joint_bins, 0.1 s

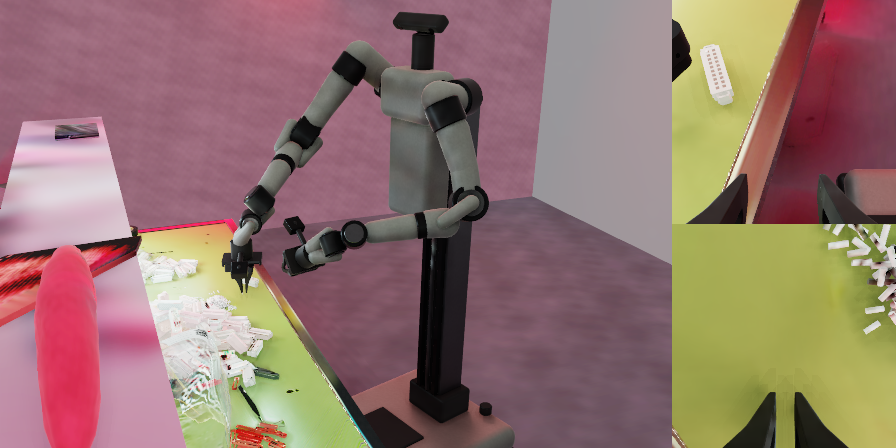R joints -35 9 -49 -59 -13 61 -48, 535 -112 22, -1 1 -100, 84 -55 -1, 8. L joints -1 31 -32 -105 -8 11 -58, 433 -43 83, -1 -82 -57, -100 1 0, 32. Torso joints 681. Base. Camera 1344 1406 825, -55 -76 -34, -81 59 0

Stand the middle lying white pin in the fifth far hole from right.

128 128 128 128 128 128 129 22 128 128 128 128 128 128 128 93 128 128 128 128
